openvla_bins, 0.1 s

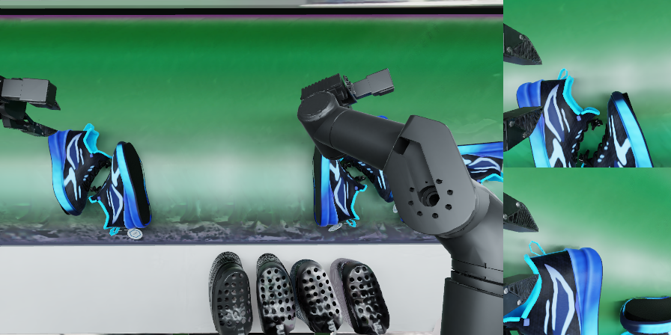R 285 -131 788, 52 7 85, 20 96 -20, 53. L -489 -119 676, 0 13 99, -5 99 -13, 53. Camera 850, 0 -13 -99

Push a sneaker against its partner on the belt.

131 126 111 127 115 130 128 128 128 128 128 128 128 127
